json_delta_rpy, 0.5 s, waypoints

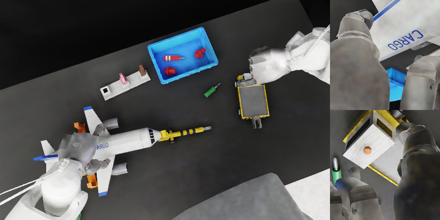R 439 -302 77, 22 -6 -97, -26 -96 0, 65, tips -52 -61 199, -48 -138 198, -19 -80 96, 0 -82 92, 20 -87 81. L 389 203 116, -2 -13 -99, 99 -14 0, 73, tips -53 60 200, -52 145 199, -17 78 100, 1 80 93, 21 83 84. Camera 256 60 998, 19 -7 -98, -35 -94 0

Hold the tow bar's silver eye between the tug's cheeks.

{"right": {"position": {"x": 0.5, "y": 0.3, "z": -7.2}, "rotation": {"roll": 0.1, "pitch": -0.1, "yaw": 0.3}, "grip": 0.72, "thumb": {"thumb_x": 0.1, "thumb_y": -0.3, "thumb_z": 0.0}, "index": {"index_x": 0.2, "index_y": 0.5, "index_z": 0.0}, "little": {"little_x": -0.1, "little_y": -0.1, "little_z": -0.1}}, "left": {"position": {"x": -0.1, "y": -0.1, "z": 0.0}, "rotation": {"roll": 0.0, "pitch": 0.0, "yaw": -0.1}, "grip": 0.79, "index": {"index_x": 0.3, "index_y": -0.6, "index_z": 0.1}, "middle": {"middle_x": 0.1, "middle_y": -0.1, "middle_z": 0.1}}}
